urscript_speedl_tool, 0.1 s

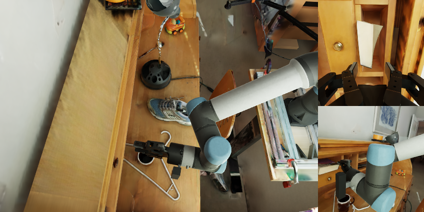R -68 776 219, -98 -1 19, 1 -100 0, 52. Camera 1049, 0 90 44, 100 -1 0

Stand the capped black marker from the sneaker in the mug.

speedl(in_tool([0.000, 0.000, 0.000, 0.00, 0.00, 0.00]), a=5)
rq_move(99)
